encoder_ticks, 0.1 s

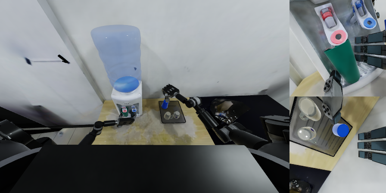R joints 121 -54 -111 -72 32 23 -21, 633 -263 187, -8 -33 -94, -97 22 1, 88, tips -109 -51 140, -141 -151 138, -115 -170 137, -90 -189 129. L joints -73 -76 -105 77 -82 -58 21, 507 219 71, 94 34 0, 33 -93 18, 78, tips -110 54 139, -133 142 137, -107 162 137, -82 180 129. Torso joints 105. Base. Camera 40 1 891, 66 0 -75, 0 -100 1
3429,1433,791,1227,2417,2305,1805,88,-109,-51,140,-141,-151,138,-115,-170,137,-90,-189,129,1216,1186,850,2920,1114,1391,2285,78,-110,54,139,-133,142,137,-107,162,137,-82,180,129,105,0,0,2048

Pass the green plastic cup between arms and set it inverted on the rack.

3429,1433,791,1227,2417,2305,1805,87,-109,-52,140,-141,-151,138,-115,-169,137,-90,-190,129,1216,1186,850,2925,1117,1395,2278,67,-110,57,137,-126,134,137,-101,154,137,-76,172,129,105,0,0,2048
